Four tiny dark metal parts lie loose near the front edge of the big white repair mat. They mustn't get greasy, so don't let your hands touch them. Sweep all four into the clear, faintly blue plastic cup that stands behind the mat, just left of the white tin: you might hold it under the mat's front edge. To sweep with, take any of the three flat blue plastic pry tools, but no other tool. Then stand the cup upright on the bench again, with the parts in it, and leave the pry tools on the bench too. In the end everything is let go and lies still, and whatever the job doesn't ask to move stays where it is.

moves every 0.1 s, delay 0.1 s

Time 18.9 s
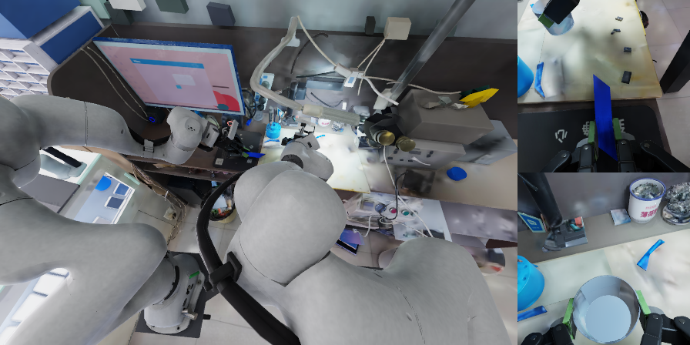C562 R541669385524563574595500469069e502566260 L482672370575565490487500401021e375561303

R488499474 L507503501
R488498480499500500490 L506503501500501500490
R483499479498500501490 L507503500
R476499470497500501490 L510503500500502500490
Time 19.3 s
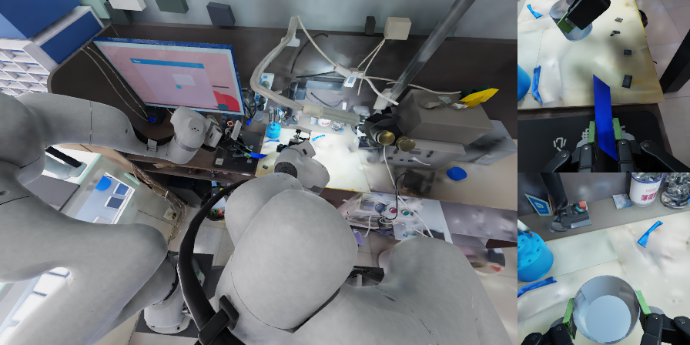C562 R534668375524565572595500469069e502561250 L485673370575565489486500401021e377561304

R485499477 L507503501
R487499481499500501490 L506503501e501506504
R484500480498500501490 L506503500500501500490
R474499471497500501490 L509503499
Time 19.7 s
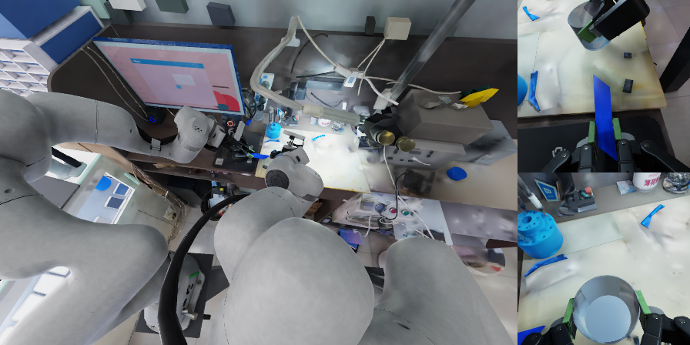C562 R528668367523567571595500469069e501558242 L487674370575565488484500401021e378562306

R483499478 L507502501
R487499480498500500490 L507502501500501500490
R485500480 L507503500500502500490
R475499471497500501490 L509504500
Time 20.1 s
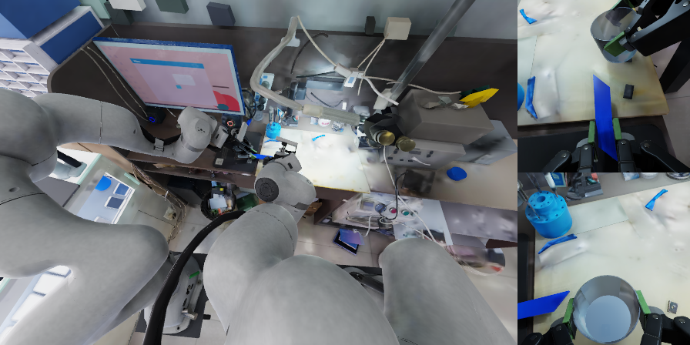C562 R520668359523569569595500469069e503555232 L490674369575565487483500401021e379563307

R484499478 L506503501
R487499481498501500490 L506503501500501501490
R485499480498500501490 L507503500
R475499470497500501490 L510504500499502501490
